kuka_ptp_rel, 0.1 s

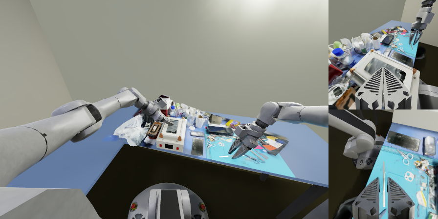R joints -11 -55 -104 -43 26 24 69, 263 -390 18, -2 34 -94, 100 8 0, 29. L joints 23 20 59 -46 -20 22 -58, 435 -22 122, 21 -68 -71, -96 -29 0, 0. Base. Camera -237 25 630, 86 1 -51, 1 -100 0

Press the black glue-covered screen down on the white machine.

R: PTP_REL {A1 0.00, A2 0.10, A3 0.06, A4 0.17, A5 0.00, A6 0.00, A7 -0.01}
R: GRIP(29.3)
L: PTP_REL {A1 0.00, A2 -0.07, A3 0.00, A4 0.16, A5 0.00, A6 -0.16, A7 0.00}
